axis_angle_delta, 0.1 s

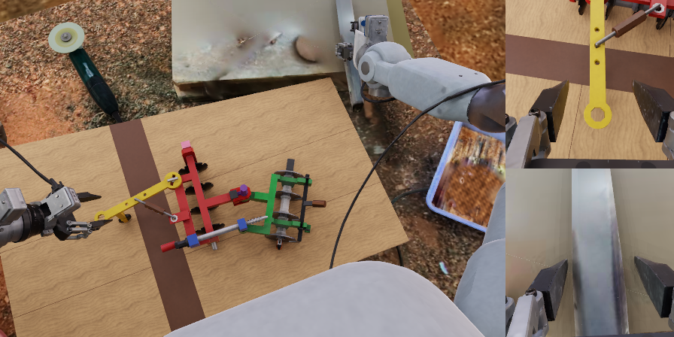R 653 -472 163, 62 -20 -76, -32 -95 0, 61. L 426 219 263, 10 -63 -77, -99 -16 0, 56. Camera 101 9 1213, 30 -11 -95, -35 -94 0

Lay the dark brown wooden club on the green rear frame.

right position: 0.1 -0.1 -0.4; rotation: -0.08 0.87 0.48 0.3; gripper: 5.7
left position: 0.0 0.0 0.0; gripper: 5.6
